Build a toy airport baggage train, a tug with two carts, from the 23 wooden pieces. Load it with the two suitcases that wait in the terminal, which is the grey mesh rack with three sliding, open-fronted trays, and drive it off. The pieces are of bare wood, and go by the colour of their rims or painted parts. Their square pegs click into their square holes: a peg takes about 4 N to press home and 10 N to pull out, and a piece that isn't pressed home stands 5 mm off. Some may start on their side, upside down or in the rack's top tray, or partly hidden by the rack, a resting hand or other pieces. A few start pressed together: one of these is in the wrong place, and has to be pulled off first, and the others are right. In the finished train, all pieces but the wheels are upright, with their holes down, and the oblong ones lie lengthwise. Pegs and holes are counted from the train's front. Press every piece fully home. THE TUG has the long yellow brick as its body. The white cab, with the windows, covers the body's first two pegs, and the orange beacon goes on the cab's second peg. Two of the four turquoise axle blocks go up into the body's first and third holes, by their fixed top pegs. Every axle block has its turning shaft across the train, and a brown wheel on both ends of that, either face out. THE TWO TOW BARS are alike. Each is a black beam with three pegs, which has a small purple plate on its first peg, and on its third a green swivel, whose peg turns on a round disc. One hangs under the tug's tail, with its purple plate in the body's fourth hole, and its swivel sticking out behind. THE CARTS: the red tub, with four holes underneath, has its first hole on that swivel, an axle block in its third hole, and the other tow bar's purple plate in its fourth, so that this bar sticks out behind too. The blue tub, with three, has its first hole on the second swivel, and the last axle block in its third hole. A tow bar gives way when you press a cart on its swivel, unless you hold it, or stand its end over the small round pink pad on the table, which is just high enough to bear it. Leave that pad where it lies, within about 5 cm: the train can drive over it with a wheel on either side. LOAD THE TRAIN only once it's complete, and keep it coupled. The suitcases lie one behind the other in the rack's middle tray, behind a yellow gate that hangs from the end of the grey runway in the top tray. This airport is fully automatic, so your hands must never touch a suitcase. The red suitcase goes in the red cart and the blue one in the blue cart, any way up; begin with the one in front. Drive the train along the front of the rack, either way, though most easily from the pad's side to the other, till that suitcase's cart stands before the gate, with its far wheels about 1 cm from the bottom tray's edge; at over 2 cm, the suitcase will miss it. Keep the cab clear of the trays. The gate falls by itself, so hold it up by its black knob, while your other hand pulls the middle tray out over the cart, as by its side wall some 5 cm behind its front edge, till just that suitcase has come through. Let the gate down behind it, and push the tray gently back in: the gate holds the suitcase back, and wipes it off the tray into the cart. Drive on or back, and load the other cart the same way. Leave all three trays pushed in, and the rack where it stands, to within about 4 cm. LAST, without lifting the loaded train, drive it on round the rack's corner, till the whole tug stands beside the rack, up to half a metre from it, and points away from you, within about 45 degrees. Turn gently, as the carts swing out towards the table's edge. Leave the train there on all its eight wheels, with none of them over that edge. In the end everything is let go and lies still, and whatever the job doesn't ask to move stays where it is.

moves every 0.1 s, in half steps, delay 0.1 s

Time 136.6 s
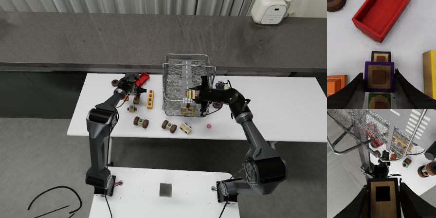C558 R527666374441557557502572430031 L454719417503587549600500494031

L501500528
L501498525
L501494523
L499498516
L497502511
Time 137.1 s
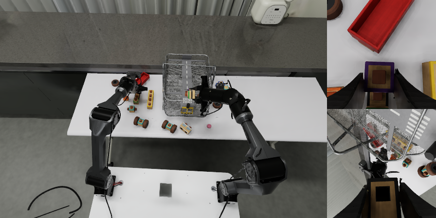C558 R527666374441557557502572430031 L455721421503587549600500493031

L496504507
L496504507
L497498509
L499496507
L499494507
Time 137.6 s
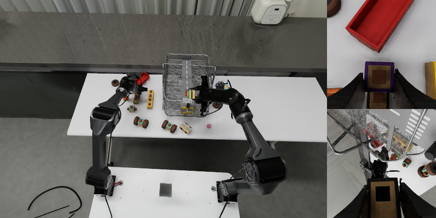C558 R527666374441557557502572430031 L455723421503588548600500493031

L499492507
L499492507
L499492507
L499492507
L499492507
L499492507
L499492507
L497494506
L499494504
L499494504
L499494504
L499494504
L499494504
L499494504
L499494504
L500494503
L500496503
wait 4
L503502503
L506508506
L506508506
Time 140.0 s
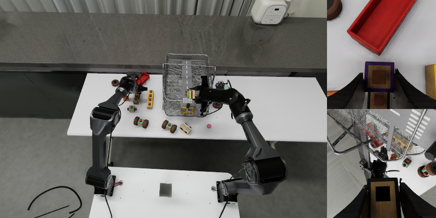C558 R527666374441557557502572430031 L455722422503587550600500493031

L506510503
L503510500
L503508500
L503508500
L504508498
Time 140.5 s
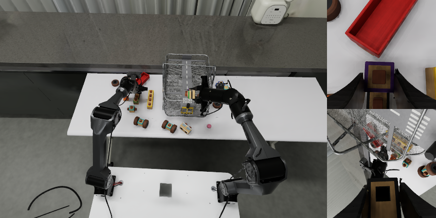C558 R527666374441557557502572430031 L455723423504587550600500493031

L503508497
L503506497
L503506497
L503506497
L503506497
L503506497
L503506497
L503506497
L503506497
L503506497
L503506497
L501504496
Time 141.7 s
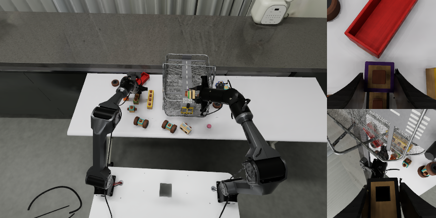C558 R527666374441557557502572430031 L455724423504587550600500493031

L500504497
hold
hold
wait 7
L500500500501500501490
L500502500
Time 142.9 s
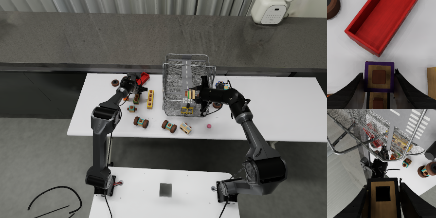C558 R527666374441557557502572430031 L455724423503587550600500493031

L499506501
L500506500
L500506500
L501508499
L501506501
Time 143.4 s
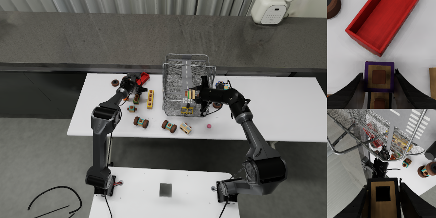C558 R527666374441557557502572430031 L454725423503586550600500494031

L501506501
L503504500
L501502501
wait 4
L503498497
L501492496
L501494496
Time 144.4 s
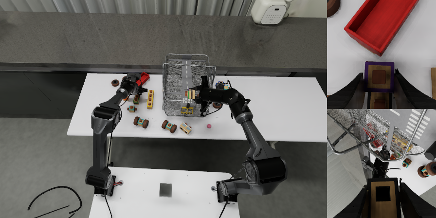C558 R527666374441557557502572430031 L454726423503587550600501494031

L503494497
L503494497
L503496497
L503496497
L503498497
L503498497
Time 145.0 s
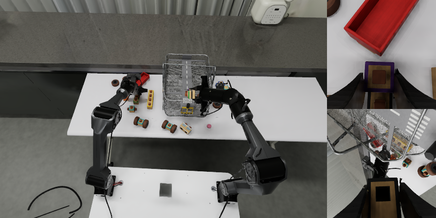C558 R527666374441557557502572430031 L454727423503586550600501494031

L503500497
L503498497
L503498497
L501498496
L501498496
L503498497
L503498494
L503498494
L501500496
L501498496
L503498494
L503498494
L503498494
L501498496
L503498494
L503498494
L503498494
L503498494
L503498494
L501500496
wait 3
L501498496
L503496494
L503498494
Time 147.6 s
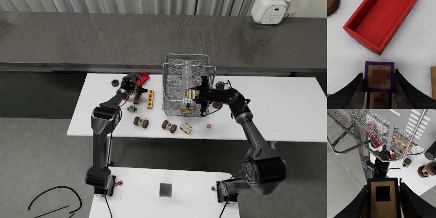C558 R527666374441557557502572430031 L454727422503586550600501493031

L500498497
L501494501
L500492506
L497492506
L494494506504498498490
L494494506
L496494507
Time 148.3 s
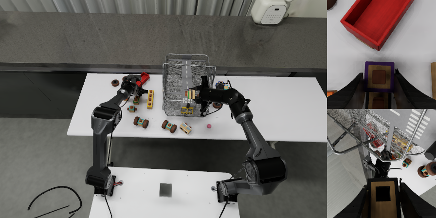C558 R527666374441557557502572430031 L455728421503587549600500494031

L496494507
L496496507
L496496507
L496496507
L496496507
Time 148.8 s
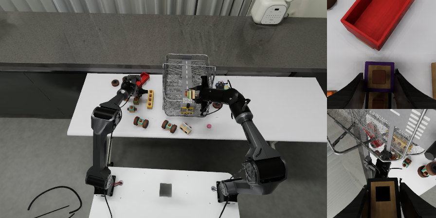C558 R527666374441557557502572430031 L455728421503587550600500494031

L496496507
L497496506
L497496506
L499498504
L500498503
L500498503
L500498503
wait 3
L500502500
L500506500
L500508500
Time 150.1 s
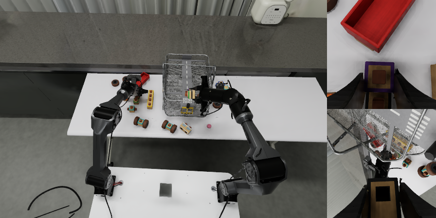C558 R527666374441557557502572430031 L455728422503586551600500494031

L500510497
L497534486490500502490
L494556472483498503490
L491568463479498505490
L488580455473498505490
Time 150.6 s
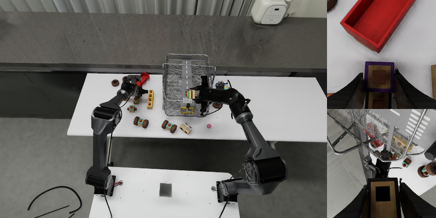C558 R527666374441557557502572430031 L455728422503586551600500494031

L483582454469498506490
L480584451463496507490
L483580451469496504490
L483580451473496499490
L486580451477498503490
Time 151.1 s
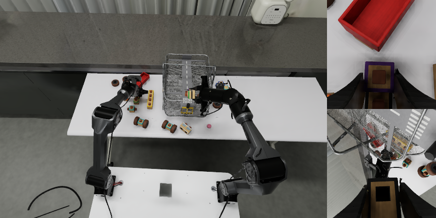C558 R527666374441557557502572430031 L455729422503587550600500494031

L486580451480498506490
L486580451475498512490
L485578452469496515490
L486552468479496508490
L487526485489496500490
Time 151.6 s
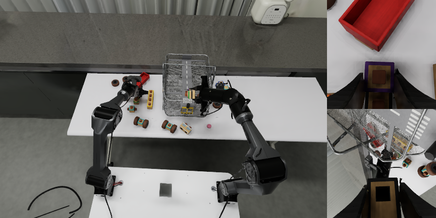C558 R527666374441557557502572430031 L455729422502586552600501494031

L491514492493498499490
L494502497497500497490
L494504497
L494506497
L494506497
